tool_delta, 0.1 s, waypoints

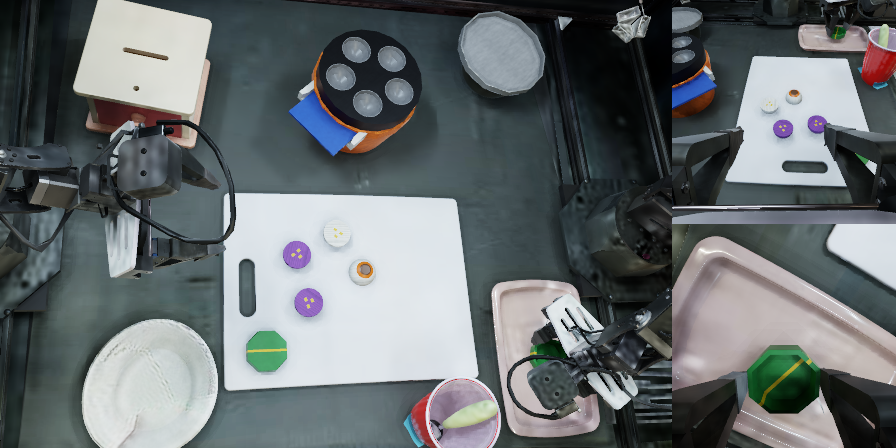R 508 816 101, -2 100 -2, -53 1 85, 54. L 14 656 224, 86 50 8, 9 -1 -100, 66. Camera 854, 22 92 32, 97 -23 0

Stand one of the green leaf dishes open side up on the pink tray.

R495502503500499500487 L504505503498500505501
